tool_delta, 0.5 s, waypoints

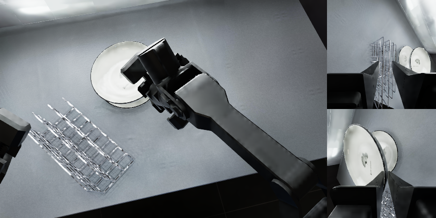R -33 620 285, -37 83 43, 66 56 -51, 5. L -293 547 133, 3 82 58, 54 -50 67, 24. Camera 753, 0 93 36, 100 0 0

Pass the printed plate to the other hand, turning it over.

R504459413518506434495 L496506496497502493499
